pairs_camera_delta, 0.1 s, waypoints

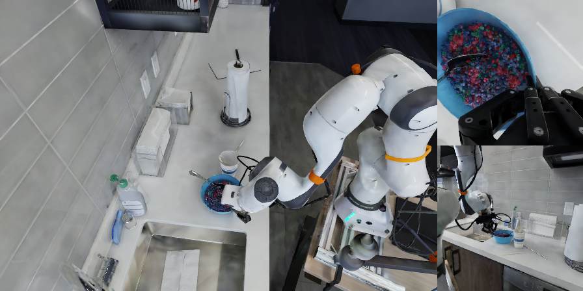R 59 249 1018, -20 37 91, 51 83 -23, 4. Camera 1157, 0 -65 -76

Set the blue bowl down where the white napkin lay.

position x=-7 y=+0 z=+1 rotation rx=+0.4 ry=+0.1 rz=+0.3 grip=-4
